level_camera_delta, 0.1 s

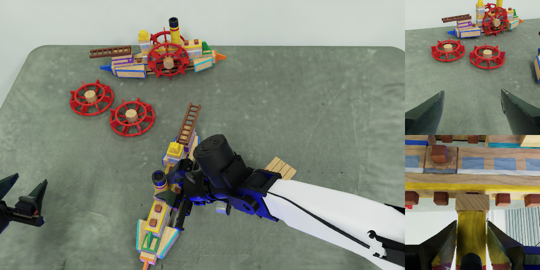R -87 582 267, -78 60 19, -23 0 -97, 28. L -337 527 255, 21 36 91, 98 -1 -22, 59. Camera 715, 0 82 57, 100 0 0

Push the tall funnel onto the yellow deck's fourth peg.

R507522495495501494472 L500500500500500500501
